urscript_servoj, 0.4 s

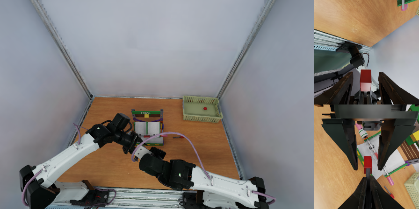R joints 76 70 67 -44 32 -7, 169 -14 261, 65 43 -62, 75 -47 46, 6. L joints -38 80 73 -50 42 -97, 193 11 246, -10 -77 -63, 75 -47 46, 38. Camera -51 -64 895, 63 2 -77, 3 -100 0
servoj([1.3248, 1.2174, 1.1623, -0.7671, 0.5587, -0.1214]) # right
rq_move(239) # right
servoj([-0.6599, 1.3997, 1.2701, -0.8769, 0.7346, -1.6897]) # left
rq_move(150) # left

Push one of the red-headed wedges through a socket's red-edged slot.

rq_move(255) # right
servoj([-0.6576, 1.4028, 1.2718, -0.8823, 0.7241, -1.6833]) # left
rq_move(149) # left
